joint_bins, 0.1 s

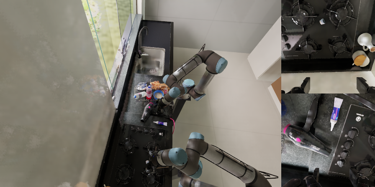R joints 133 -94 111 -127 -103 28, 336 15 533, 40 8 -91, -22 98 -2, 63. L joints 72 -127 112 -104 -82 -15, 372 455 682, 49 -2 -87, 3 100 -1, 88. Camera 383 614 1640, 8 -57 -82, -99 -14 0

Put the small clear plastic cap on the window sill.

135 141 118 128 127 132 115 128 128 128 128 128 128 255
